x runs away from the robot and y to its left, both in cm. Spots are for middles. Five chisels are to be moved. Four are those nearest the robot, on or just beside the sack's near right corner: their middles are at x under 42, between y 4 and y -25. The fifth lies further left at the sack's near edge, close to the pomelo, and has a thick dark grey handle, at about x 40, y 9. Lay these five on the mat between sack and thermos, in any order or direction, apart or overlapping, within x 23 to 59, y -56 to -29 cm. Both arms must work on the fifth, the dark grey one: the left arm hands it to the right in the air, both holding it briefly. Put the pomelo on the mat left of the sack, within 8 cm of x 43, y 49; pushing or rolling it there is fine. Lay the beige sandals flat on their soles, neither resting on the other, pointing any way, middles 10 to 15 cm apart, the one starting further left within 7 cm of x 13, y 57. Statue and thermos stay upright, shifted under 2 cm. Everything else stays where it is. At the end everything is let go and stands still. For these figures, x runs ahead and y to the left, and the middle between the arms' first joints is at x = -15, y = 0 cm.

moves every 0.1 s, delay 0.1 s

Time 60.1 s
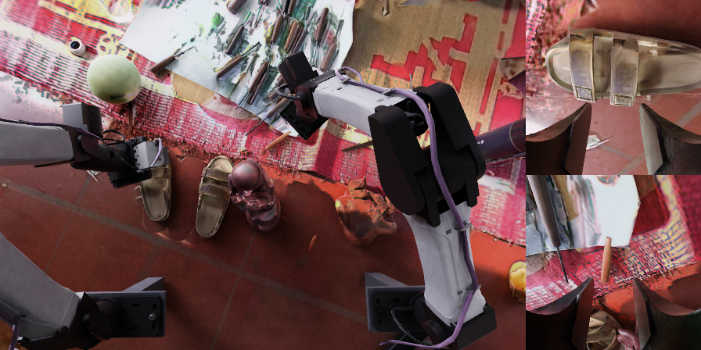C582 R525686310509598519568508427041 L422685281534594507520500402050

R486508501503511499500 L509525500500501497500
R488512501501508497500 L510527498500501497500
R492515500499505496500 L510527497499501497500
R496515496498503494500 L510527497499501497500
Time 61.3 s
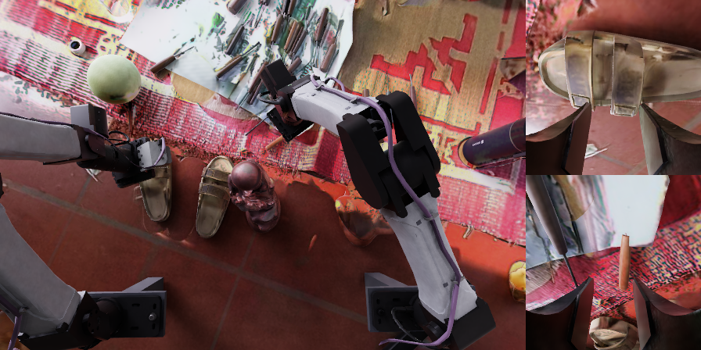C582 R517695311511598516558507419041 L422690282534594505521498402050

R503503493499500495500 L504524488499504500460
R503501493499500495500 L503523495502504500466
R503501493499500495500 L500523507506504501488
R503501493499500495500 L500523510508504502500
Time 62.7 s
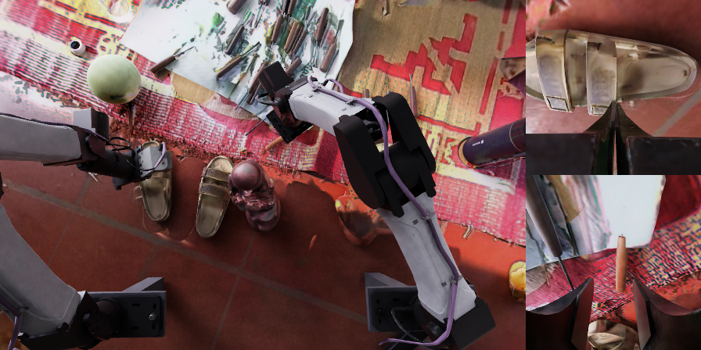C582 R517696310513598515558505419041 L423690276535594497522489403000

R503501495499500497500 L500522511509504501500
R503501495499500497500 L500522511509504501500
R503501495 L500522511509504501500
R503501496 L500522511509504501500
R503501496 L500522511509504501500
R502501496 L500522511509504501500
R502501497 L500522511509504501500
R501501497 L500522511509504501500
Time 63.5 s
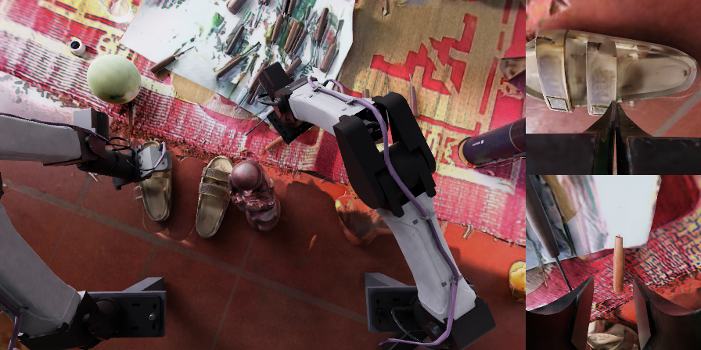C582 R517696310513598514559504419041 L423690276535594497522489403000

R501501497 L500522511509504501500
R501501497 L500522511509504501500
R501501497 L500522511509504501500
R501501498 L500522511509504501500
R502501498 L500522511509504501500
R502501498 L500522511509504501500
R502501497 L500522511509504501500
R502501497 L500522511509504501500
R500500500500500500500 L500500500500500500500
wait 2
L500502502
L500502502
L500502502
L500497501
L500489500
L500484500500500500500
L500486498
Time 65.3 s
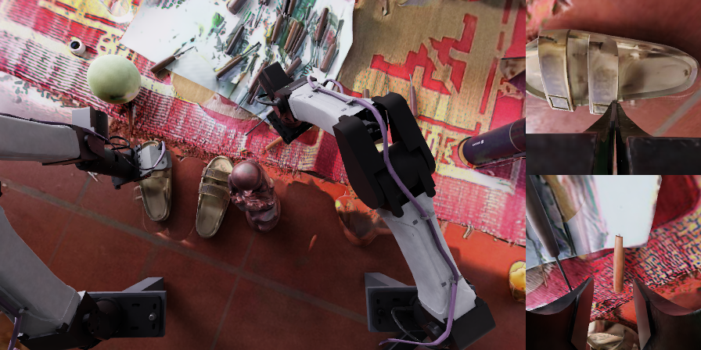C582 R517696310514598514559504419041 L423689277535594499522491403000

L501493493
L502500489496500499500
L502501489496500499500
L502501490497500499500
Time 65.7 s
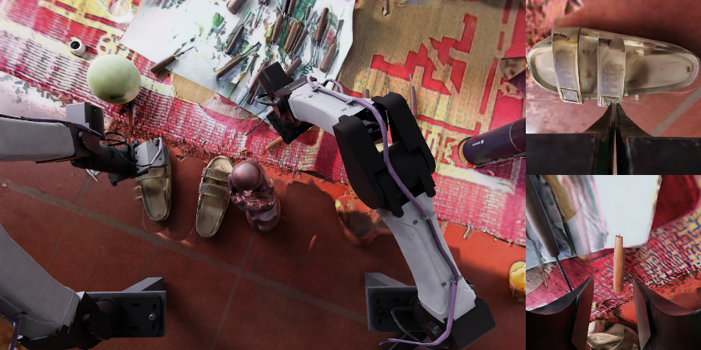C582 R517696310514598514559504419041 L422686278535594500522492403000

L502501491497500499500
L502501491
L502501491
L502501491
L502501491
L502501491
L502501492
L501501493
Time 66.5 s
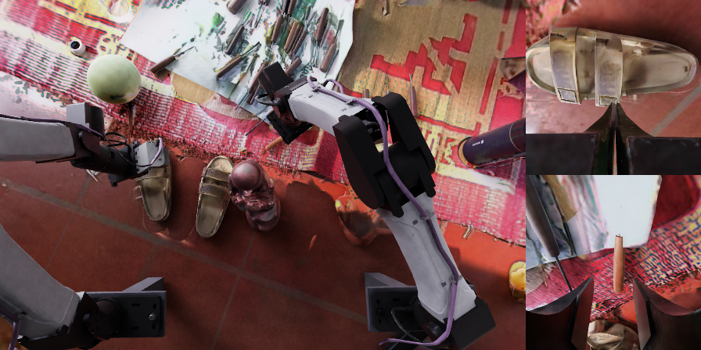C582 R517696310514598514559504419041 L422686278535594499522491403000

L501501494
L501502495
L501502495
L501501495
L501502495
L501502495
L501502495
L501502495
L501502495
L501501495
L502501496
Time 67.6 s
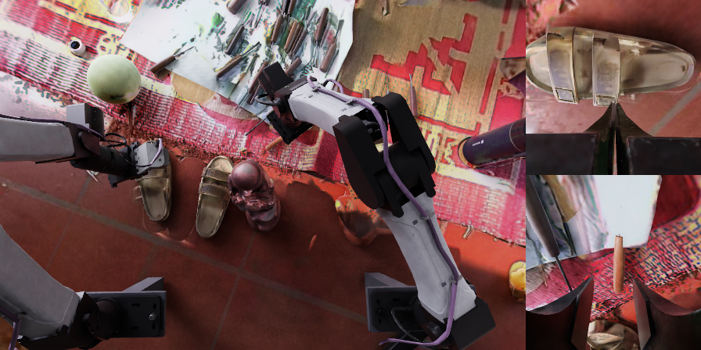C582 R517696310514598514559504419041 L422686277535594498522490403000

L502501497
L501501498
L501501498
L501501498
L501501498
L501501498
L501501498
L501501498
L501501498
L501501498
L501501498
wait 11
L502493510506502501527
L503486519512504502527
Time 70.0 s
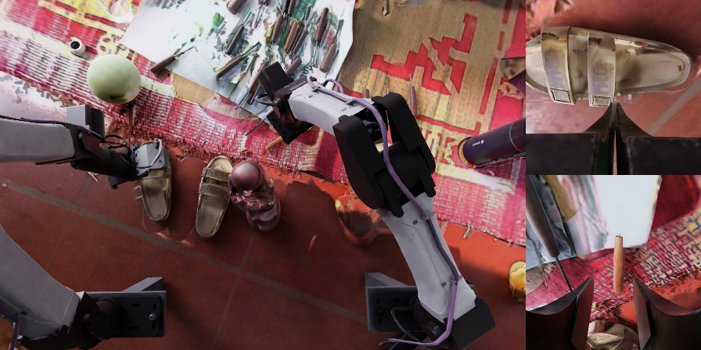C582 R517696310514598514559504419041 L423686276535594497522489403003

L502485524515505503540
L500484532519506503528
L500488531517505503519
L501492524512504502505
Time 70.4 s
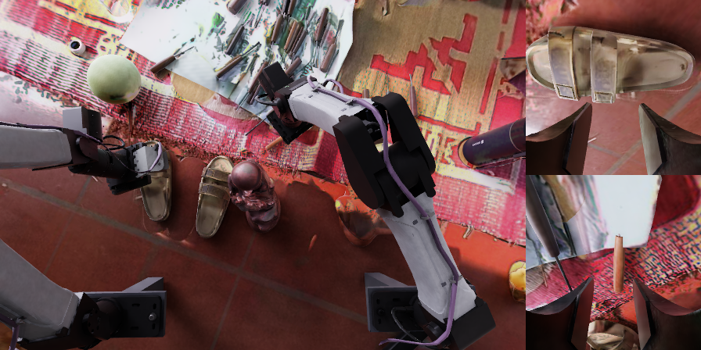C582 R517696310514598514559504419041 L422684277534594503520496402051

L501495518508503502500
L501497515507502501500
L501499512505502501500
L501501509504502501500
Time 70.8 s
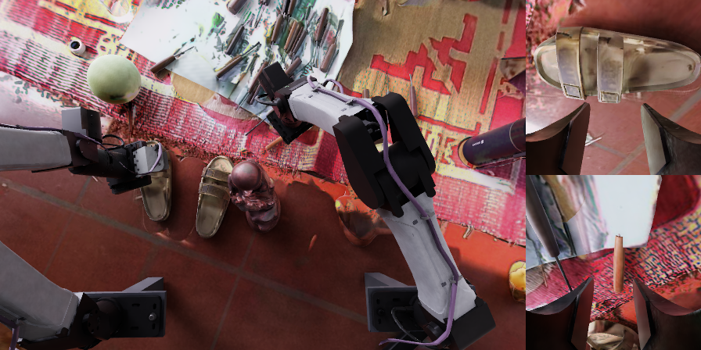C582 R517696310514598514559504419041 L422684278534594506520499402053

L500503507503502501500
L500505506
L500504506
L500504506
L501504505
L501504505
L501504505
L500504506
L500504506
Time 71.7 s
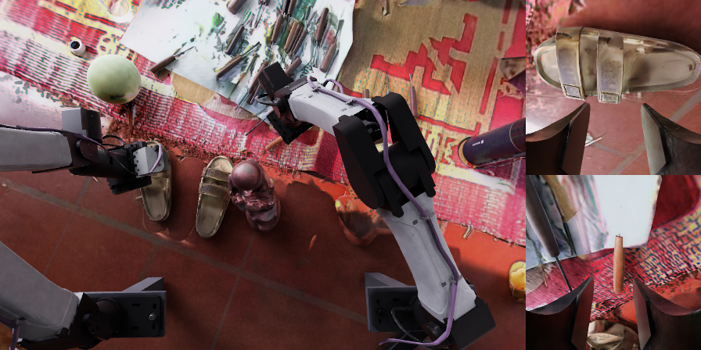C582 R517696310514598514559504419042 L422684278534594506519499402053

L500504506
L501504506
L501504506
L500504506
L500504506
L500504506
L501504506
L501504506
L500504505
L501504504
L501504503
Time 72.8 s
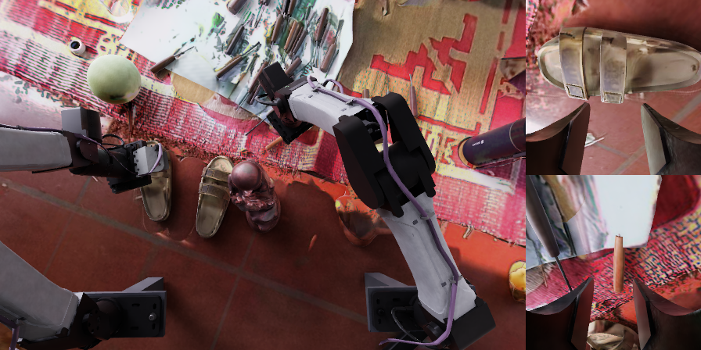C582 R517696310514598514559504419042 L422684279533594507519500402053

L501504503
L501504503
L501504503
L501504503
L501503502
L501502502
L501501502
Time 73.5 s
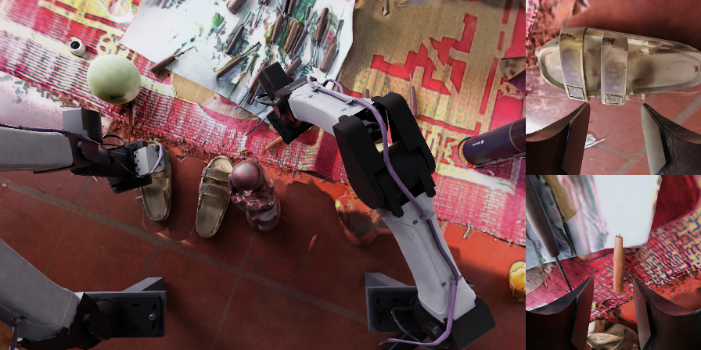C582 R517696310514598514559504419042 L422685279533594507519501402053

hold
hold
hold
hold
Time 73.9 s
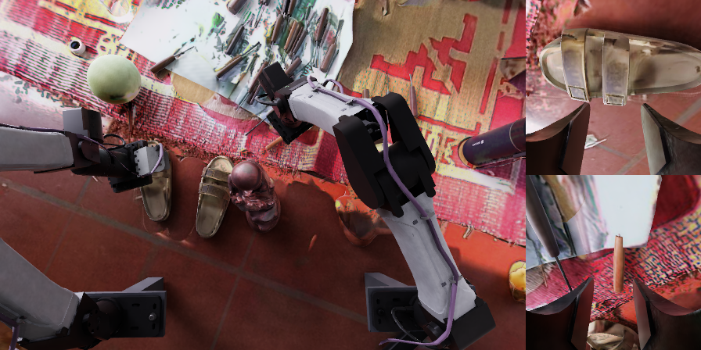C582 R517696310514598514559504419042 L422685279533594508519502402053

hold
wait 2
R505506497499500497500 L497505504
R511511494497501494500 L496510508
R509515493497500493500 L496514509
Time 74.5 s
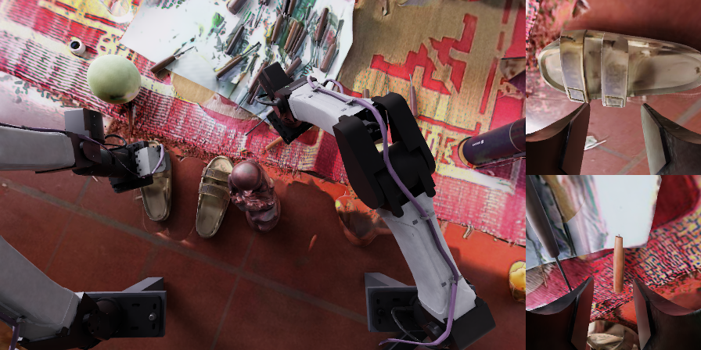C582 R518697310514598514559503419042 L423686279534594507518501402053

R505517492497499494500 L495513512
R502515493498499495500 L495511511502499500500
R501512495498500497500 L495510511
R501511497 L496510510
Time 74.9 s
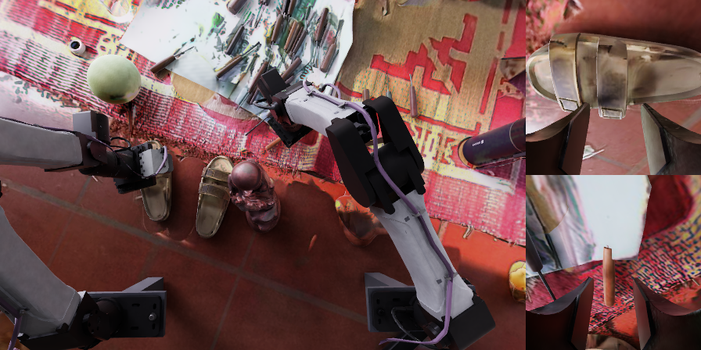C582 R519702308519597512559498420042 L423691279534594505517499402053

R502512499498501498500 L496510510
R502509499 L496506509
R502509499 L496505510
R503508497 L496505511502499501500
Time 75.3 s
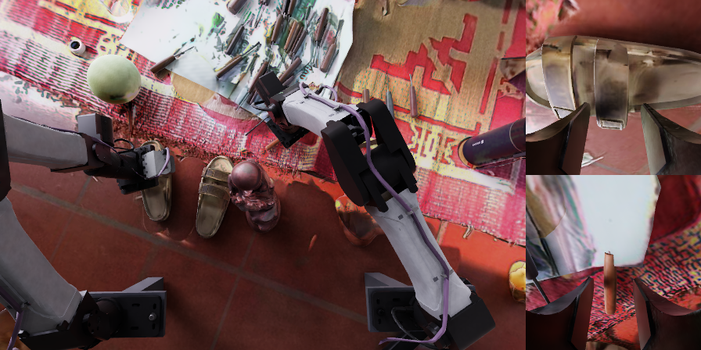C582 R519705308520597511560497420042 L423695278534594504517498402053

R503508498 L496506510
R502506498 L496504508
R502504499 L496501507
R499501503500501500500 L497499506
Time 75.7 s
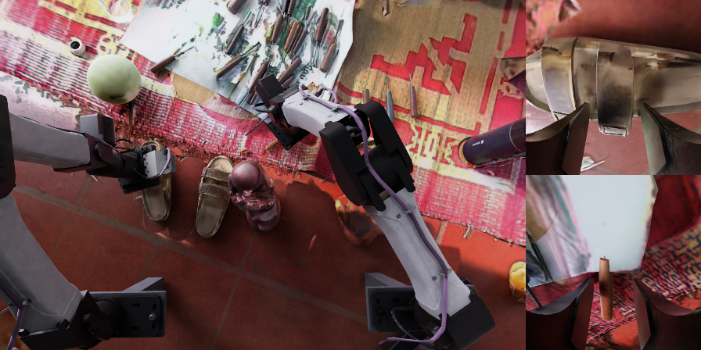C582 R519707307520597510560496420042 L423697279534594505517499402053

R497500506501501502500 L497498504501499500500
R496500506501501503500 L498498502
R498501503500501503460 L498498501500499500460
R498501502500501503460 L498498501500499500460
